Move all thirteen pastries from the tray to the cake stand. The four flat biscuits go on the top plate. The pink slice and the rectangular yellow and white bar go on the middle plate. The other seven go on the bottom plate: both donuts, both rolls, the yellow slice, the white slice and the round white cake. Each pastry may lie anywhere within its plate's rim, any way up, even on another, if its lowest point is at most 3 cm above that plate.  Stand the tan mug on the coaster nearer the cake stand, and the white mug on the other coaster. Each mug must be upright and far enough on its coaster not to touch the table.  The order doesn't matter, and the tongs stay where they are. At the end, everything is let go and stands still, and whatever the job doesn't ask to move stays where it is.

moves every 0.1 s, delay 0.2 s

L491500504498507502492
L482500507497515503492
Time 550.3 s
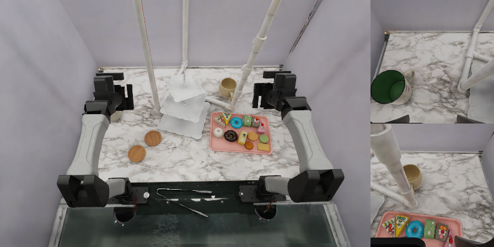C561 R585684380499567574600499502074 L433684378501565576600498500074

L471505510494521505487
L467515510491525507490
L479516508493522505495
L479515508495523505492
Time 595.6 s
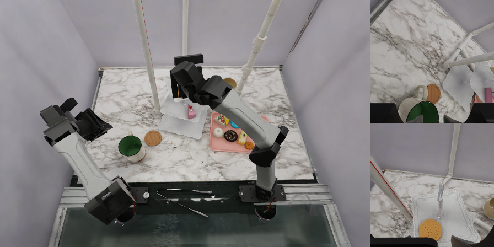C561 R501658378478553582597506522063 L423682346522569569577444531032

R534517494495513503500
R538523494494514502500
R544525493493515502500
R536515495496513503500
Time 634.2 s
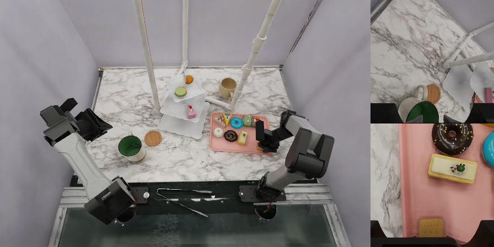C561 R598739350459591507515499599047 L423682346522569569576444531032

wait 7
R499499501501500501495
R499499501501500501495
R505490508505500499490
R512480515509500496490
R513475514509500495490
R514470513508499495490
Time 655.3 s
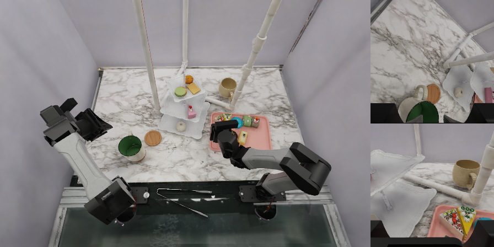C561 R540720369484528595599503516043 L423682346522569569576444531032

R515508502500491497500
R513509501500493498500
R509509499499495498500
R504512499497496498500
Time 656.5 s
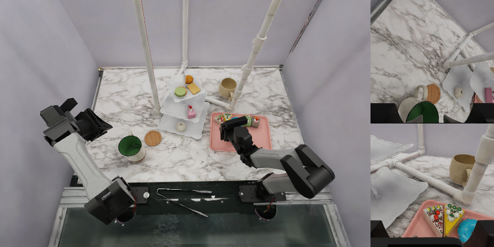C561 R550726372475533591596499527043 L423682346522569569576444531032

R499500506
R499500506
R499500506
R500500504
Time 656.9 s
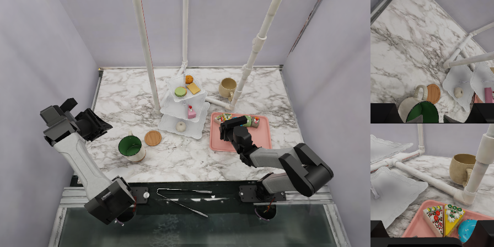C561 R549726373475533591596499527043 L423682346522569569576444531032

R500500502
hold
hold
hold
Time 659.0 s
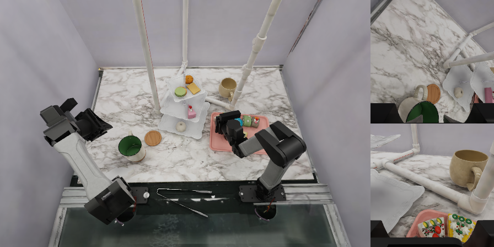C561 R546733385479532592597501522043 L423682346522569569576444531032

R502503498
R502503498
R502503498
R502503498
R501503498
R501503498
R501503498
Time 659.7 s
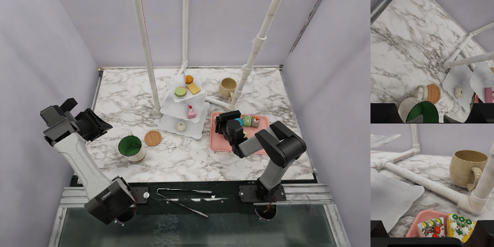C561 R546733385479532592597500522043 L423682346522569569576444531032

R501503498
R501502498
R501502499
R501502498
R501502498
R501502499
R501502499
R501502499
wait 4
R500501499500499500495
R500500499500499500495
R497491500502499501490
R494480503505499503490
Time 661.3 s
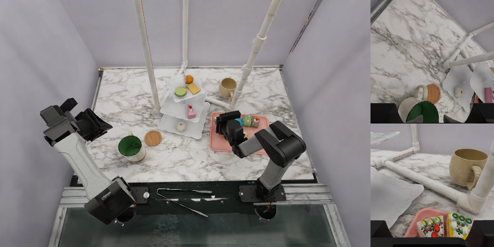C561 R547734385479533592597500522037 L423682346522569569576444531032

R494472501506499503490
R493464499506500503490
R493456497506499504495
R492450495506498504492
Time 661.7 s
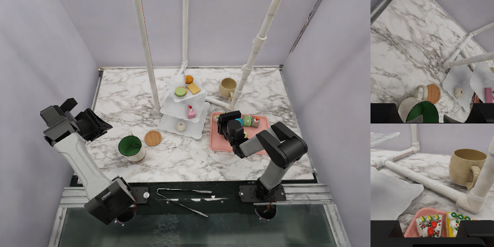C561 R547733384479533592597500523021 L423682346522569569576444531032

R487453496504491503495
R481457498502483502493
R474470502500476502495
R470478506500473503495
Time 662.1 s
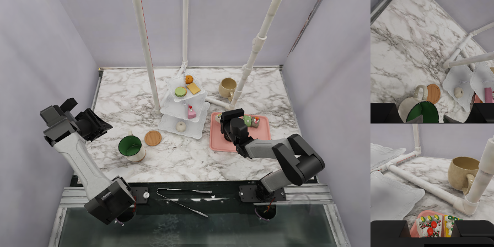C561 R548725380476536590597499526016 L423682346522569569576444531032

R468483505500471504505
R467487503500470504500
R467487502502470506500
R467484503505470507500
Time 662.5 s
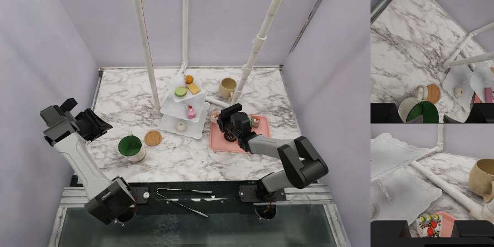C561 R542724380456541580588502547015 L423682346522569569576444531032

R468482503507470508500
R469480504509471509500
R470481503510472511500
R471483502510473511500
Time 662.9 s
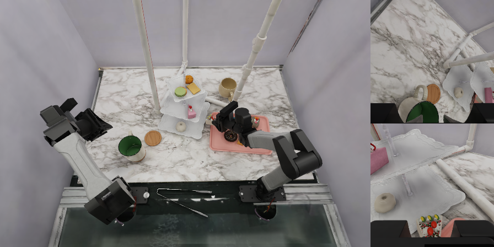C561 R535725380434539565572508569015 L423682346522569569576444531032

R473486500508475513500
R474486499508476514500
R476486501509478515500
R477487502509480515500
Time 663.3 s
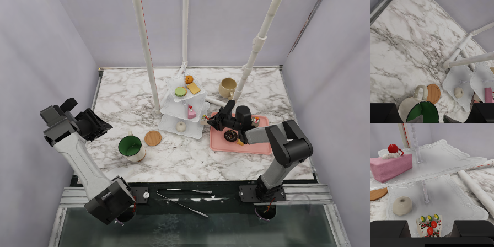C561 R529725380417526549553509585015 L423682346522569569576444531032

R471493505508486512500
R467499507506491509500
R467501509505495506500
R472497507503496505500
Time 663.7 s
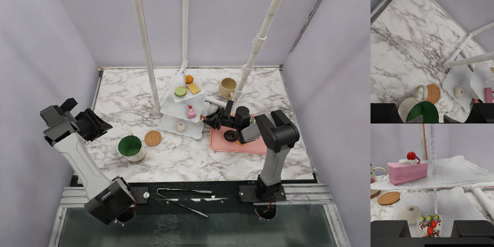C561 R522725382407509537537504593015 L423682346522569569576444531032

R477496509503498504500
R481496510503499503500
R480497509502500502500
R482497508502500502500
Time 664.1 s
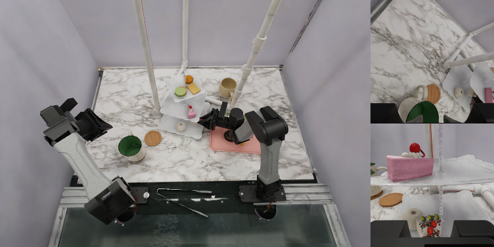C561 R516728383405506532532504595015 L423682346522569569576444531032

R483495510503501502500
R485494510503501502500
R487492509503501502500
R491490510504501502500
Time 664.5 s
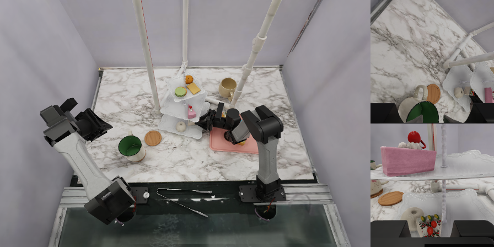C561 R513731383405506531531505595015 L423682346522569569576444531032

R495489512505501502500
R496489512506501502500
R496489511505501502500
R495489510505501502500
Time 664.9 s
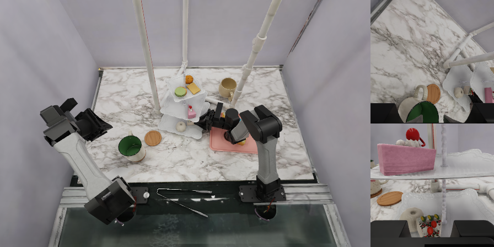C561 R512731383405506531531504595015 L423682346522569569576444531032

R495489510505501502500
R495489510505501502500
R495490510504501502500
R496491508503501501500
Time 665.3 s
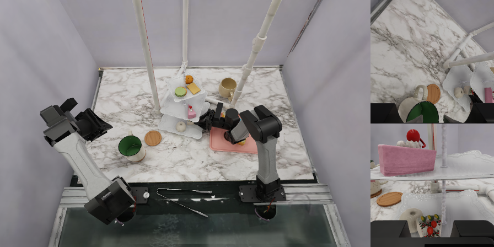C561 R512731384405505531531503595015 L423682346522569569576444531032

R497495504
R498497502
R499498502
R499498501
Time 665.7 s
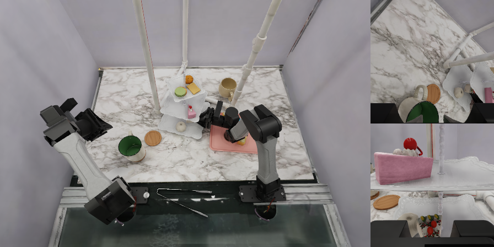C561 R511729386405504531531501595015 L423682346522569569576444531032

hold
hold
hold
R499499499500500500530
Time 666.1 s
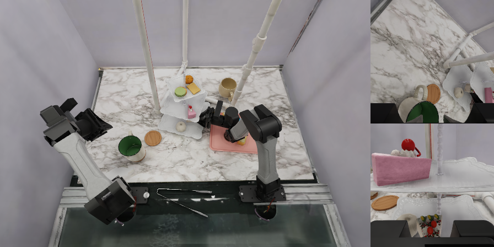C561 R511729386405503532532501595015 L423682346522569569576444531032

R499499499501500500530
R502491497501500501520
R505484495
R512479491502499501500
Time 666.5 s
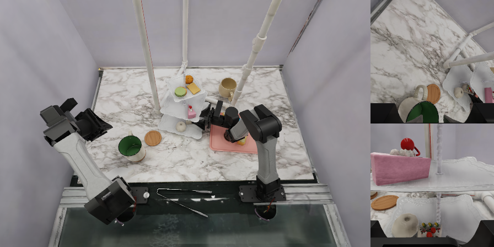C561 R511729386405504532532501595046 L423682346522569569576444531032

R518478486503497501500
R529477483503497499500
R539476481503498498500
R543480479503499494500
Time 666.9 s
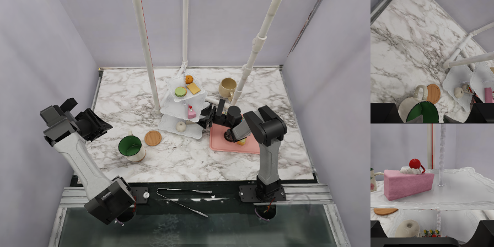C561 R513723385405502532532498595046 L423682346522569569576444531032

R543487477502499490500
R540496476501500488508
R538499478502500487508
R537497484503501487509
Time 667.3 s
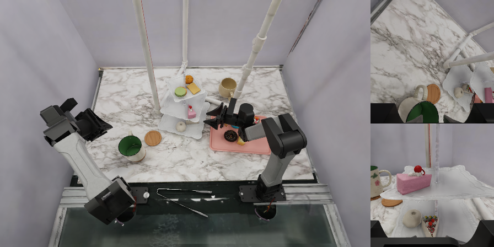C561 R527718380407511535535500594047 L423682346522569569576444531032

R538493489506502487500
R540493492507503486509
R541493493507504485507
R542494495506504484515
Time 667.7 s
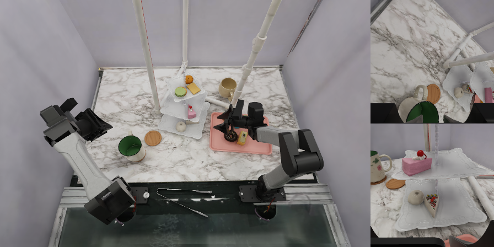C561 R539719374411528536538502592059 L423682346522569569576444531032

R543493497507504483511
R535493502508503486505
R535494499507503487500
R537497493503504486500
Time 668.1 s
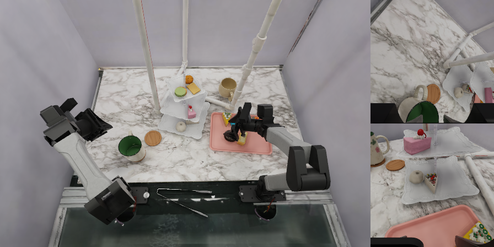C561 R552720367418544537542500591075 L423682346522569569576444531032

R539498490501505486500
R534499492501504487500
R529500493500504489500
R523501493499503491500
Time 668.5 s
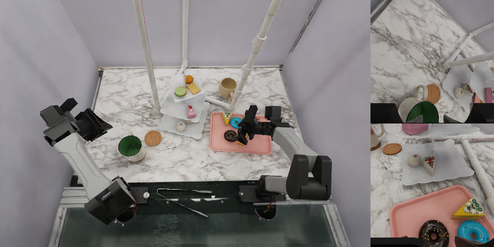C561 R562720362426556538545499589074 L423682346522569569576444531032

R517500497501503494500
R509501503503502497500
R502504505
R499507504501501500500
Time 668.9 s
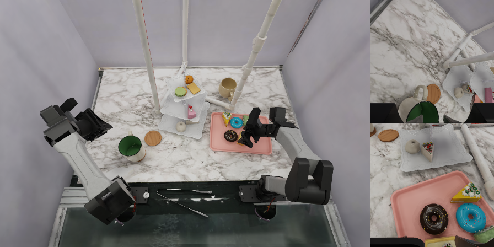C561 R568722358432563537547499588074 L423682346522569569576444531032

R497511500
R495514496496501502500
R494517494494501502500
R493520492493501503500
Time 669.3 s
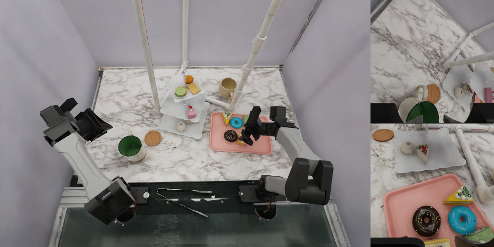C561 R568721362433561541547493588074 L423682346522569569576444531032

R494518492494501502500
R496515491494501502500
R497512491495501502500
R498511492495501502500
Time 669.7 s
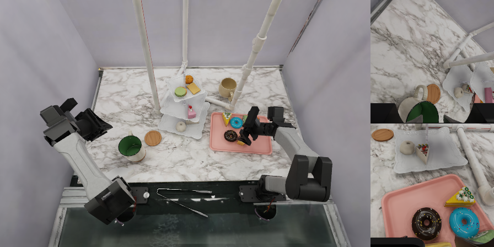C561 R567723362432561540547494588074 L423682346522569569576444531032

R498511492495501502500
R498511492495501502500
R498509493496501501500
R499505496
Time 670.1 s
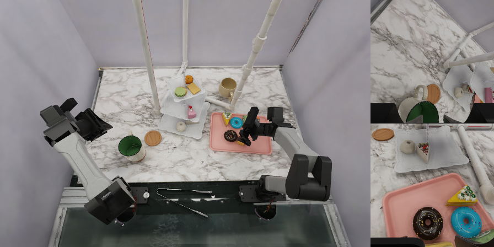C561 R567724362432562540547496588074 L423682346522569569576444531032

R499502499
hold
hold
hold
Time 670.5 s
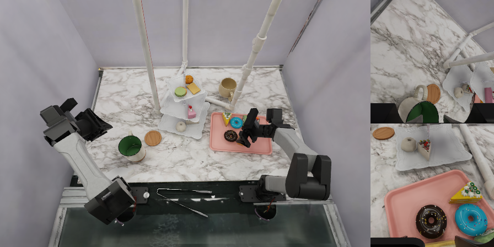C561 R567726360432562539548499588074 L423682346522569569576444531032

hold
R494509503
R489517506499500500500
R488521503496501500500
R490520502495502499500
R493515503497502499500
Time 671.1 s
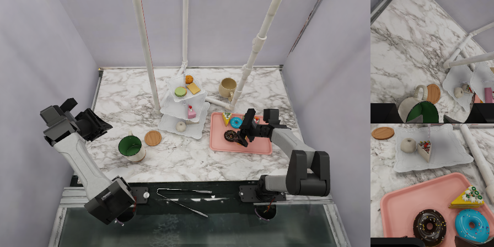C561 R564729362431561539547497588074 L423682346522569569576444531032

R494512504
R496510502
R497509502499502500500
R498508502
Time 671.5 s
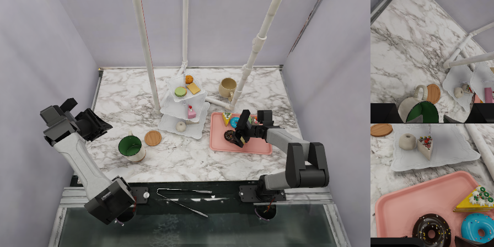C561 R560733364431562537547499588074 L423682346522569569576444531032

R497508502
R497508502499501499500
R498506502
R500504501
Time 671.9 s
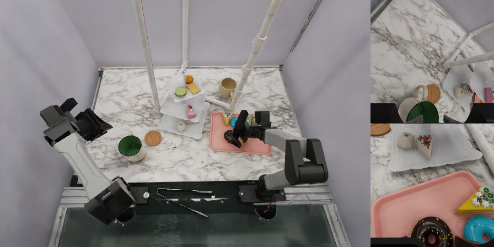C561 R558736365431561538547499588074 L423682346522569569576444531032

R501502501
R502501501
R502501501
R502501501
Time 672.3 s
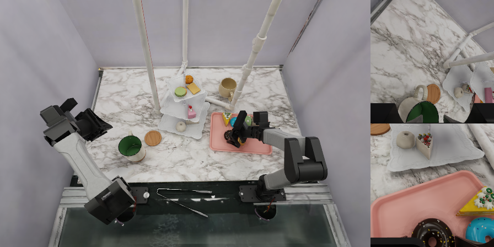C561 R558737365431561538547499588074 L423682346522569569576444531032

hold
hold
hold
hold
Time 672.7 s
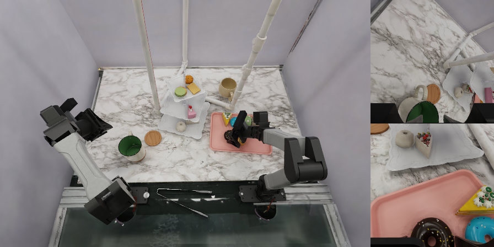C561 R558737365431562538548499588074 L423682346522569569576444531032

R500499500500500500495
R500499500500500500495
R502487510505500500490
R504474519510500501490
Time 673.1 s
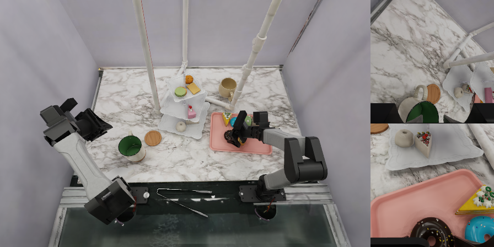C561 R558737365432562538548499588069 L423682346522569569576444531032

R505466518511499501490
R504459515511498501490
R507452510508500500495
R508449505505501500490
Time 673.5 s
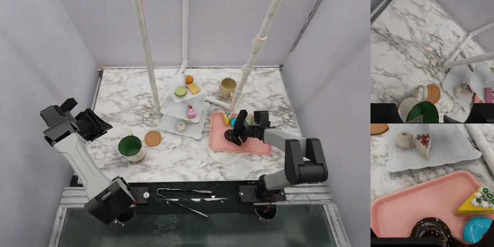C561 R559735365432562539548498588058 L423682346522569569576444531032

R496457505506510500495
R484466507507517499495
R474480503504524500495
R473498494498530501505
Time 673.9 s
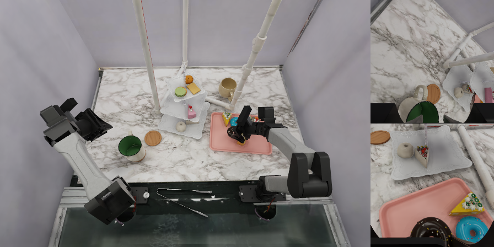C561 R559723365434561544551494586057 L423682346522569569576444531032

R477507494497534502500
R481507498498537503500
R483505502501537503500
R484504504504537504500
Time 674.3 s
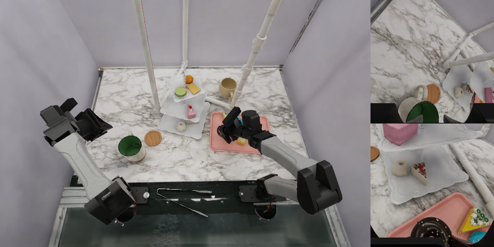C561 R546721363444559558567491574057 L423682346522569569576444531032

R482501505506535505500
R482497506508534507500
R478490508510532509500
R474483511513530511500
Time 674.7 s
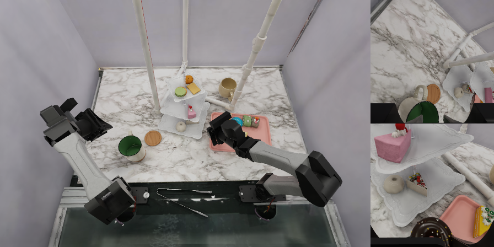C561 R534722362460554574584491553057 L423682346522569569576444531032

R482479513511523510500
R480476512513522512500
R476479510514522512500
R467485504514520512500
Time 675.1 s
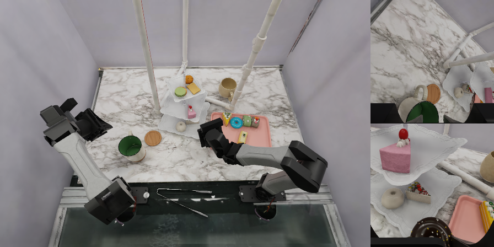C561 R527723362475544586595492532057 L423682346522569569576444531032

R467487502514519512500
R475494515513516510500
R482500526510512508500
R490505529507509504500
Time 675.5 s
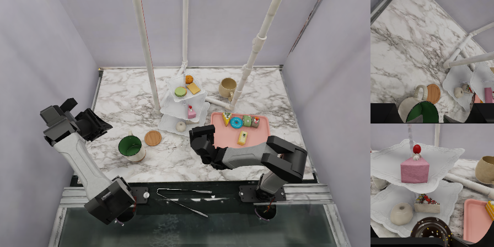C561 R516722362485530594599498516057 L423682346522569569576444531032

R494506527504505502500
R495504524502503501500
R494502521
R492501519501499502500
